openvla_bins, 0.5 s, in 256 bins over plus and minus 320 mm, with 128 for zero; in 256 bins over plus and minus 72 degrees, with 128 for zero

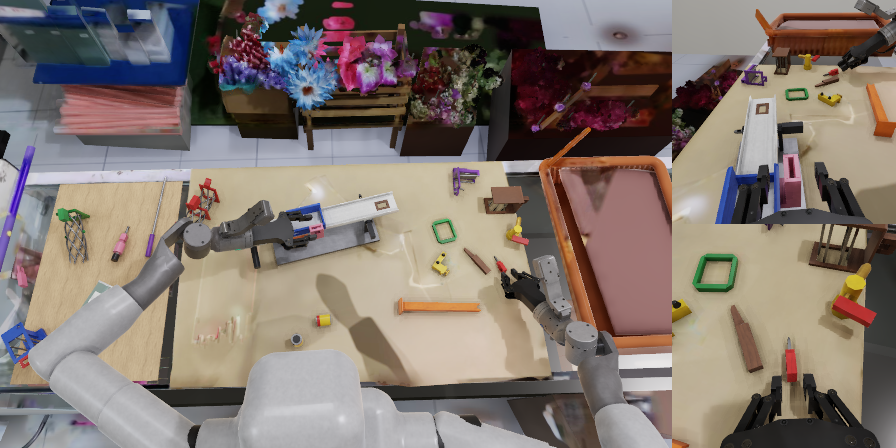R 439 129 1135, -24 -47 85, 95 -30 10, 20. L -63 9 1059, 93 -12 34, 25 89 -39, 44. Camera 1125, -1 -40 -92

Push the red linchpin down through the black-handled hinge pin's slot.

127 126 131 128 128 128 58 128 128 128 128 128 128 157
